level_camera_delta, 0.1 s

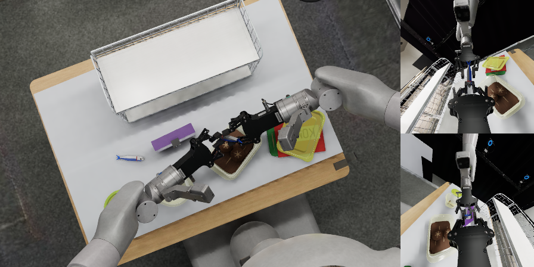R 79 1190 86, -88 24 -41, -47 -55 69, 25. L 48 1214 80, 75 15 64, 47 56 -68, 13. Camera 1378, 0 100 8, 100 0 0

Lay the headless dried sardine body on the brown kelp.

R499500498500500500475 L500500500500500500487
